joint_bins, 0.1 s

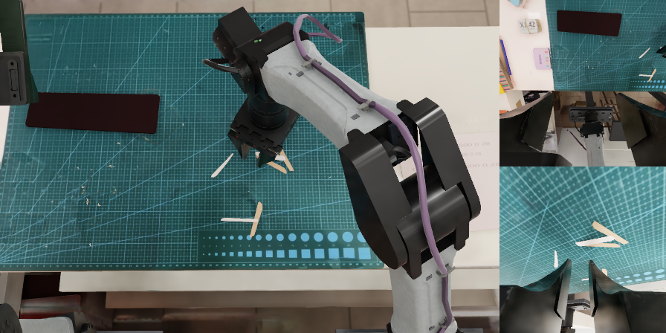R joints 31 118 87 -58 0 62, 300 -11 34, 1 1 -100, -51 -86 -2, 23. L joints 12 86 111 -88 6 9, 273 275 306, 45 -1 -89, 1 -100 2, 87. Camera -6 -10 850, 33 1 -94, -1 -100 -1

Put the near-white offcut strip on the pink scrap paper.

131 132 133 127 128 132 72 128 128 128 128 128 128 255
